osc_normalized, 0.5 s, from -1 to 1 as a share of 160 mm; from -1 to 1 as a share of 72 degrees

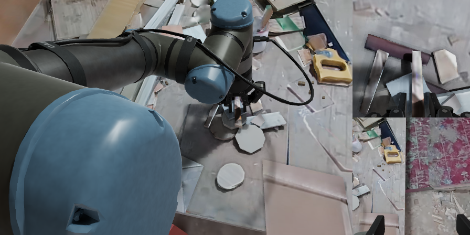R 372 -321 430, 47 2 -88, 1 -100 -2, 88. L 505 41 52, -1 -8 -100, 18 -98 8, 32. Camera 77 -2 767, 44 23 -86, 25 -96 -13

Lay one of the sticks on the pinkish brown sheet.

[0.000, 0.000, 0.000, 0.000, 0.000, 0.000, -1.00, -0.002, 0.000, -0.002, -0.001, 0.005, -0.003, 0.86]
